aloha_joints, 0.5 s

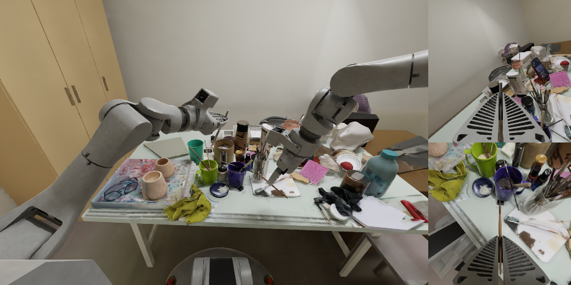R joints 36 -59 -129 -113 102 -55 -3, 247 -188 137, 22 21 -95, 72 -70 1, 5. L joints 55 33 24 -132 -24 64 -12, 391 -17 331, 76 -56 -33, -65 -66 -37, 4. Base. Camera -237 25 593, 86 0 -50, 0 -100 -1
[0.968, 0.578, 0.425, -2.312, -0.414, 1.113, -0.210, 0.03, 0.622, -1.034, -2.250, -1.980, 1.781, -0.961, -0.059, 0.04, 0.000, 0.000, 0.000]

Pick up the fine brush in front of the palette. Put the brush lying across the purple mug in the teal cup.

[0.896, 0.501, 0.356, -2.221, -0.451, 1.238, -0.188, 0.00, 0.632, -1.090, -2.236, -2.046, 1.789, -0.895, -0.098, 0.00, 0.000, 0.000, 0.000]
